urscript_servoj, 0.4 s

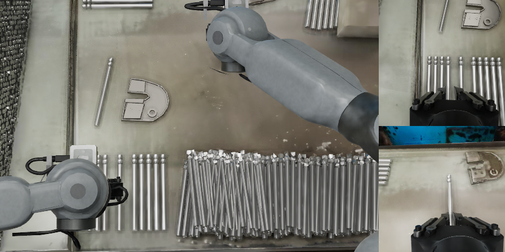R joints 24 64 -82 66 135 -26 40, 705 -136 26, 46 2 -89, 3 -100 -1, 11. L joints -14 -44 71 -119 -141 9 -76, 375 111 37, 26 0 -96, 1 -100 0, 18. Camera 112 -49 1229, 31 -1 -95, -2 -100 0
servoj([0.4233, 1.1121, -1.4340, 1.1525, 2.3640, -0.4528, 0.7061]) # right
rq_move(225) # right
servoj([-0.2373, -0.7709, 1.2367, -2.0838, -2.4684, 0.1615, -1.3240]) # left
rq_move(203) # left

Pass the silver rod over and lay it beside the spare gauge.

servoj([0.4176, 1.1261, -1.4423, 1.1234, 2.3602, -0.4559, 0.6905]) # right
rq_move(255) # right
servoj([-0.2315, -0.7747, 1.2427, -2.0760, -2.4593, 0.1582, -1.3173]) # left
